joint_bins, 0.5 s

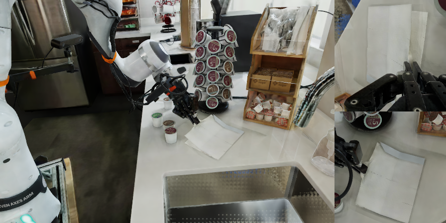R joints 22 19 -4 -123 -57 130 34, 572 50 47, 24 -60 -76, -35 68 -65, 8. Camera 203 -564 493, 34 81 -49, 90 -42 -7

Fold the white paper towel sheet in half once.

127 127 129 127 127 129 129 0
